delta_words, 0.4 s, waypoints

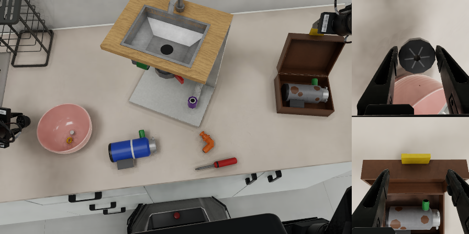R 410 556 520, 6 78 62, 100 -1 -8, 61. L -445 696 303, 10 82 56, 15 -57 81, 38. Camera 763, 0 91 42, 100 0 0

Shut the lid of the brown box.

R right 3 down 46 away 30 tipnear 1 tipleft 1 close 1 L right 0 close 11
